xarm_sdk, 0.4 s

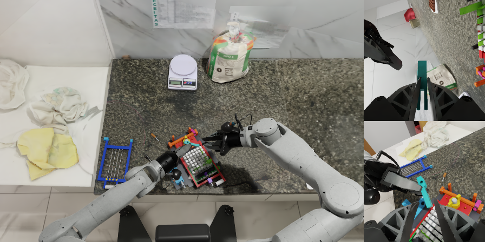R 452 -104 223, 14 82 -56, 90 -34 -28, 28. L 454 -50 186, 63 -76 -12, 17 29 -94, 13. Camera 8 12 1236, 47 -2 -88, -2 -100 2
right.set_servo_cartesian([452.1, -103.5, 223.1, -153.6, -51.5, 47.9])
right.set_gripper_position(290)
left.set_servo_cartesian([454.1, -49.5, 186.3, -97.2, 18.5, -142.6])
left.set_gripper_position(133)

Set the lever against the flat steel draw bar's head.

right.set_servo_cartesian([455.6, -107.4, 219.3, -175.1, -56.5, 77.2])
right.set_gripper_position(280)
left.set_servo_cartesian([450.8, -49.3, 188.6, -101.6, 2.8, -135.7])
left.set_gripper_position(0)
